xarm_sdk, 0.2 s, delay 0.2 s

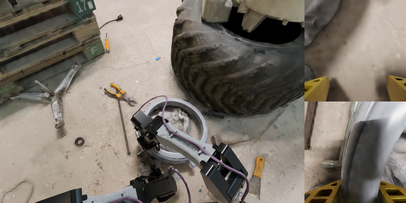R 281 2 68, 5 16 -99, 57 -81 -11, 33. L 122 -73 18, 26 -44 -86, -86 -52 0, 66. Camera 65 -17 839, 50 -1 -87, -3 -100 -1
right.set_servo_cartesian([280.8, 1.6, 67.5, -173.8, -7.6, 34.5])
right.set_gripper_position(296)
left.set_servo_cartesian([121.7, -73.2, 18.1, 179.7, -30.7, -58.7])
left.set_gripper_position(592)

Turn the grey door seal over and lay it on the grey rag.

right.set_servo_cartesian([284.1, 3.0, 70.1, -174.0, -8.7, 34.7])
right.set_gripper_position(200)
left.set_servo_cartesian([129.8, -53.6, 17.5, 179.6, -30.1, -58.4])
left.set_gripper_position(583)
